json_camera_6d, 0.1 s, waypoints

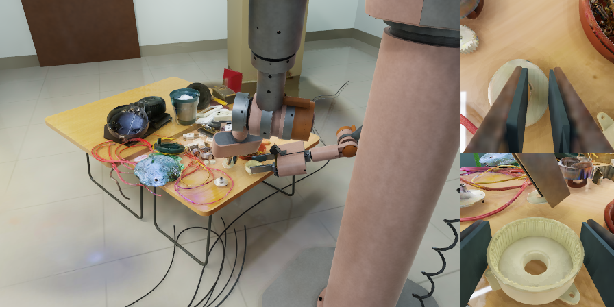R 81 35 1121, -95 16 25, 13 -53 84, 52. L 5 21 1141, -13 44 89, 97 -13 20, 12. Camera 653, 0 -85 -53
{"right": {"position": [0.081, 0.035, 1.121], "rotation": [-0.270, -0.834, -0.481, 0.134, -0.527, 0.839], "gripper": 0.052}, "left": {"position": [0.005, 0.021, 1.141], "rotation": [-0.200, -0.890, 0.410, 0.972, -0.126, 0.200], "gripper": 0.012}}

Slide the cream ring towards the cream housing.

{"right": {"position": [0.085, 0.038, 1.122], "rotation": [-0.278, -0.830, -0.484, 0.128, -0.531, 0.838], "gripper": 0.047}, "left": {"position": [0.020, 0.033, 1.141], "rotation": [-0.199, -0.893, 0.404, 0.973, -0.129, 0.193], "gripper": 0.008}}
